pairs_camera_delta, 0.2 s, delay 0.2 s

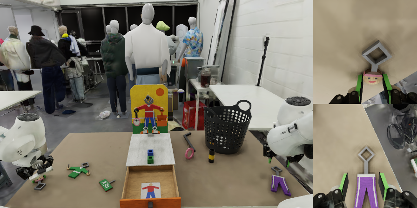R 532 255 838, 18 76 62, 90 12 -41, 62. L -534 332 866, -16 85 50, -73 24 -64, 36. Camera 611, -2 -94 -34

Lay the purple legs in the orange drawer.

R: position x=+10 y=+6 z=-2 rotation rx=-0.9 ry=-0.2 rz=+1.1 grip=+1 | L: position x=+0 y=+0 z=+0 grip=-36
